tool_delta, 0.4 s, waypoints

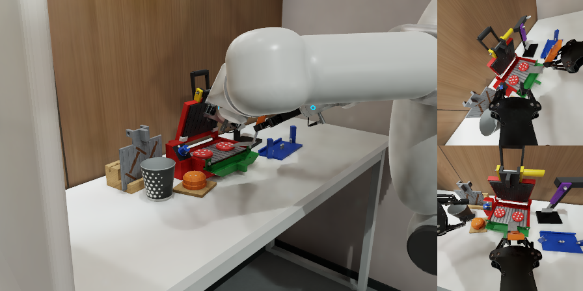R 116 326 1119, -76 50 41, 48 1 88, 16. L 0 286 1037, -17 42 89, 90 43 -3, 38. Camera 467, 0 32 95, 100 0 0

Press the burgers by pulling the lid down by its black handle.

R481561476501515498484 L535475519501498523501
